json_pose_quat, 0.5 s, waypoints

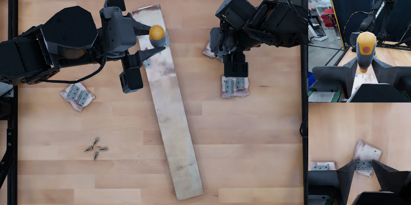R 173 -186 22, 1 22 -97, 100 -1 1, 40. L 139 9 239, 20 -91 -35, -98 -22 1, 32. Camera 2 14 750, 2 0 -100, -1 -100 0
{"right": {"position": [0.173, -0.186, 0.022], "rotation": [0.077, -0.705, -0.700, -0.082], "gripper": 0.040}, "left": {"position": [0.139, 0.009, 0.239], "rotation": [0.358, 0.643, -0.512, 0.442], "gripper": 0.032}}

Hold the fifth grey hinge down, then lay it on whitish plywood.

{"right": {"position": [0.172, -0.185, 0.023], "rotation": [0.080, -0.704, -0.701, -0.083], "gripper": 0.064}, "left": {"position": [0.140, 0.009, 0.239], "rotation": [0.358, 0.644, -0.512, 0.442], "gripper": 0.018}}
